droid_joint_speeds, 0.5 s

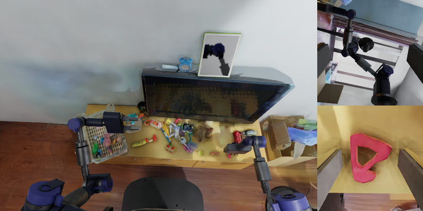R joints 102 -64 -84 -74 26 90 4, 420 -491 22, 0 1 -100, 0 -100 -1, 52. L joints 60 97 -114 -96 -78 100 -46, 449 169 464, 0 -100 1, 26 1 97, 74. Camera 56 34 1436, 47 2 -88, 4 -100 0

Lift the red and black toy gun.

[-0.02, 0.03, 0.06, -0.19, 0.01, 0.14, 0.10, 0.00, 0.00, 0.00, 0.00, 0.00, 0.00, 0.00, 0.00, 0.20]
